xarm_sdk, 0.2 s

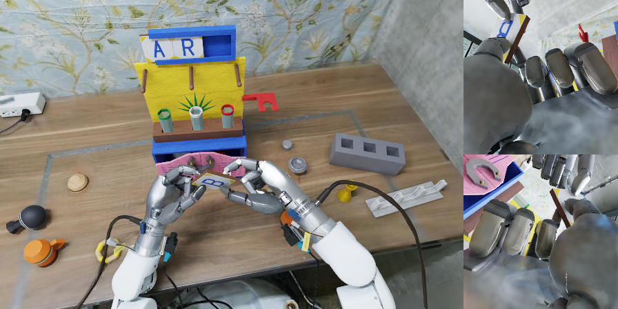R 406 -16 270, 20 96 -20, -98 20 -5, 6, tips -47 -152 231, -46 -166 231, -22 -139 139, -2 -145 133, 13 -153 127. L 414 22 270, -22 -87 44, 98 -20 9, 6, tips -47 162 213, -48 178 214, -21 150 135, -3 156 125, 14 163 110. Camera 108 26 793, 57 -12 -82, -20 -98 0
right.set_servo_cartesian([405.8, -15.7, 270.0, -166.2, 78.1, -87.8])
right.set_gripper_position(56)
right.move_thumb(-46.7, -151.7, 231.1)
right.move_index(-46.4, -166.2, 230.7)
right.move_middle(-21.6, -139.5, 139.5)
right.move_ring(-1.9, -144.7, 133.5)
right.move_little(12.7, -153.3, 126.5)
left.set_servo_cartesian([414.4, 22.4, 269.5, 10.9, 63.1, -91.7])
left.set_gripper_position(52)
left.move_thumb(-47.2, 161.7, 213.3)
left.move_index(-47.8, 177.6, 213.7)
left.move_middle(-20.6, 150.5, 135.3)
left.move_ring(-2.9, 156.5, 125.5)
left.move_little(14.2, 163.4, 110.0)

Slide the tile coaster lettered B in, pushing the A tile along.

right.set_servo_cartesian([405.8, -15.6, 270.1, -166.3, 78.0, -87.8])
right.set_gripper_position(232)
right.move_thumb(-47.6, -150.3, 231.8)
right.move_index(-46.9, -167.5, 231.3)
left.set_servo_cartesian([414.3, 22.4, 269.5, 10.7, 63.0, -91.9])
left.set_gripper_position(0)
left.move_thumb(-47.3, 161.3, 213.4)
left.move_index(-47.9, 177.9, 213.8)
left.move_ring(-2.9, 156.4, 125.6)
